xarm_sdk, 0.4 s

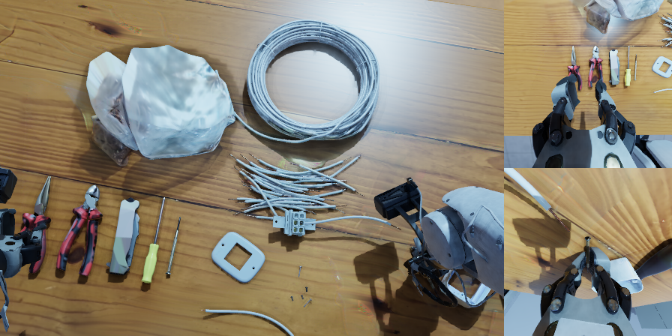R 425 -233 11, 1 -1 -100, 56 -83 1, 5. L 345 378 171, 58 1 -81, 1 -100 -1, 31. Camera 188 19 1029, 33 6 -94, 16 -99 0
right.set_servo_cartesian([425.4, -233.2, 10.9, 179.5, -0.1, 34.3])
right.set_gripper_position(33)
left.set_servo_cartesian([344.5, 378.3, 170.9, -179.6, -35.6, 0.1])
left.set_gripper_position(218)

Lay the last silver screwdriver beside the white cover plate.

right.set_servo_cartesian([422.7, -231.1, 19.4, 179.9, -0.3, 34.5])
right.set_gripper_position(0)
left.set_servo_cartesian([344.6, 378.2, 170.8, -179.6, -35.6, 0.1])
left.set_gripper_position(222)
